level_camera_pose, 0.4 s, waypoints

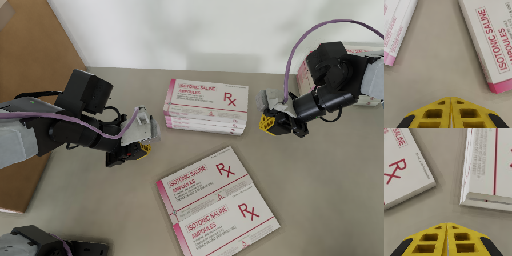R 165 464 252, -65 76 0, -1 -1 100, 0. L -129 465 196, 56 82 10, 18 0 -98, 0. Camera 560, -3 88 47, 100 4 0
R541616313435576500499499600000 L468616299556582510518500402000

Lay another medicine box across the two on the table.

R543609327437577508514501599000 L468608330562578495496496400000
